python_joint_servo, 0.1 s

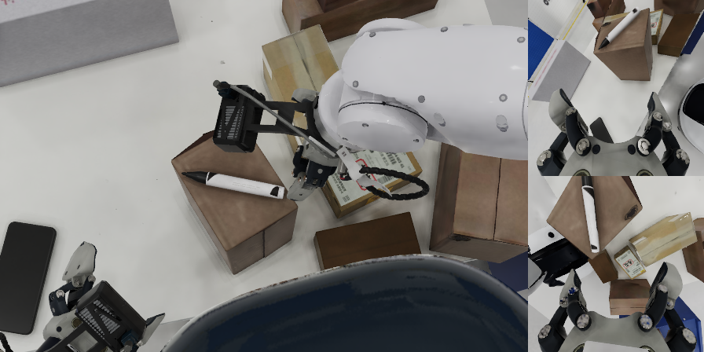R joints 58 -70 -55 -103 30 -10 37, 424 -93 276, 15 22 -97, 89 -45 3, 114. L joints 36 -1 -9 -137 58 7 -3, 331 147 248, 61 -67 -44, -79 -45 -42, 115. Camera 189 22 1045, 27 -8 -96, -27 -96 0
right.servo_j([1.004, -1.215, -0.964, -1.805, 0.527, -0.166, 0.642])
right.gripper.move(0.114)
left.servo_j([0.630, -0.022, -0.155, -2.391, 1.016, 0.128, -0.052])
left.gripper.move(0.115)

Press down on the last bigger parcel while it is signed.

right.servo_j([1.030, -1.148, -0.995, -1.839, 0.483, -0.189, 0.606])
right.gripper.move(0.115)
left.gripper.move(0.116)
